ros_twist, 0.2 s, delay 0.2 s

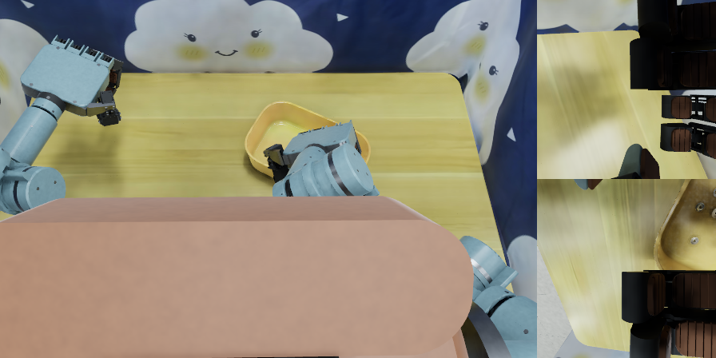R 360 -120 101, -59 -20 -78, -69 62 36, 142, tips -78 -43 123, -124 -202 93, -99 -215 89, -14 -81 61, 5 -92 53. L 508 272 167, 2 16 -99, 100 9 4, 18, tips -72 83 100, -69 108 104, -47 120 105, -12 82 60, 8 91 52. Camera 8 -14 846, 44 -2 -90, -1 -100 1

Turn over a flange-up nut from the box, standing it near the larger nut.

right_twist: {linear: {x: -0.017, y: 0.006, z: -0.023}, angular: {x: 0.05, y: 0.07, z: 0.00}}
right_gripper: {position: 0.145}
right_thumb: {thumb_x: 0.000, thumb_y: 0.000, thumb_z: 0.000}
right_index: {index_x: 0.000, index_y: 0.000, index_z: 0.000}
right_middle: {middle_x: -0.003, middle_y: -0.004, middle_z: -0.005}
right_ring: {ring_x: 0.000, ring_y: 0.000, ring_z: 0.000}
right_little: {little_x: 0.000, little_y: 0.000, little_z: 0.000}
left_twist: {linear: {x: 0.000, y: 0.000, z: 0.000}, angular: {x: 0.00, y: 0.00, z: 0.00}}
left_gripper: {position: 0.019}
left_thumb: {thumb_x: 0.000, thumb_y: 0.000, thumb_z: 0.000}
left_index: {index_x: 0.000, index_y: 0.000, index_z: 0.000}
left_middle: {middle_x: 0.000, middle_y: 0.000, middle_z: 0.000}
left_ring: {ring_x: 0.000, ring_y: 0.000, ring_z: 0.000}
left_little: {little_x: 0.000, little_y: 0.000, little_z: 0.000}
